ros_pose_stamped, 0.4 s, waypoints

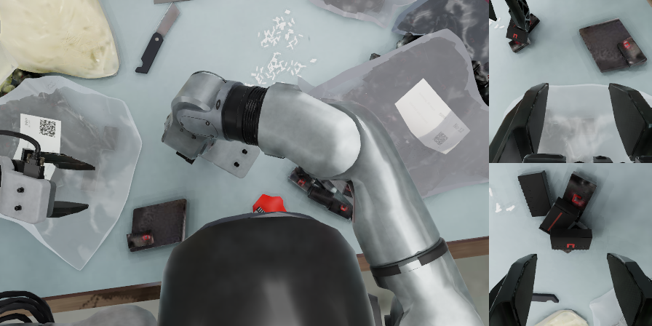R 272 71 59, 24 1 -97, -76 63 -19, 54. L 190 231 116, -5 -71 -70, -92 30 -24, 48. Camera 109 18 698, 16 -1 -99, -9 -100 0
right_pose: {position: {x: 0.2723, y: 0.0714, z: 0.0589}, orientation: {x: -0.429, y: 0.895, z: -0.051, w: 0.112}}
right_gripper: {position: 0.0544}
left_pose: {position: {x: 0.1899, y: 0.2311, z: 0.1163}, orientation: {x: 0.503, y: -0.772, z: 0.310, w: 0.234}}
left_gripper: {position: 0.0482}

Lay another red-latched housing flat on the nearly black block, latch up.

right_pose: {position: {x: 0.2722, y: 0.0713, z: 0.0588}, orientation: {x: -0.429, y: 0.895, z: -0.051, w: 0.112}}
right_gripper: {position: 0.0553}
left_pose: {position: {x: 0.2132, y: 0.2470, z: 0.1340}, orientation: {x: 0.602, y: -0.653, z: 0.385, w: 0.252}}
left_gripper: {position: 0.0491}
